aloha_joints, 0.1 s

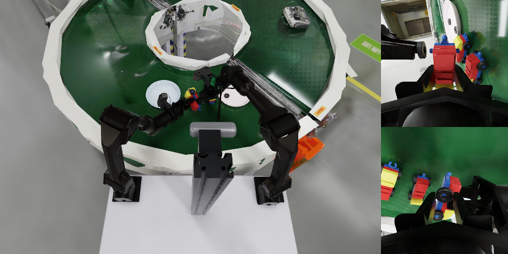R joints 29 111 -94 21 62 -22, 362 -15 143, 12 40 -91, -71 68 20, 27. L joints -27 111 -36 24 -60 -87, 380 28 107, 69 -69 -20, 0 28 -96, 31. Camera -191 30 936, 47 0 -88, 3 -100 1
[-0.474, 1.933, -0.621, 0.421, -1.052, -1.517, 0.36, 0.499, 1.934, -1.646, 0.365, 1.087, -0.376, 0.31]

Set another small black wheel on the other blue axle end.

[-0.474, 1.933, -0.621, 0.421, -1.052, -1.517, 0.17, 0.506, 1.935, -1.636, 0.364, 1.078, -0.379, 0.18]
